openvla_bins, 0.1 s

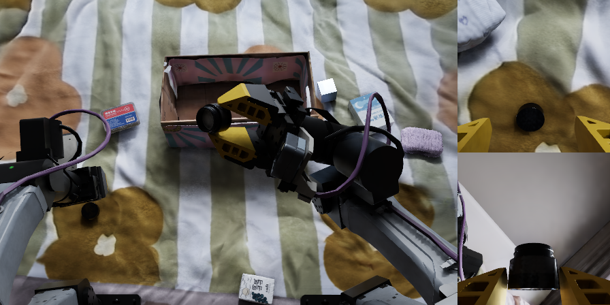R -8 -39 492, -92 -17 -35, 34 -81 -48, 34. L -293 70 805, -5 12 99, 98 -19 7, 59. Camera 865, 1 -38 -93

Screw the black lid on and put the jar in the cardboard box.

128 128 128 128 128 128 0 128 132 133 123 128 128 165
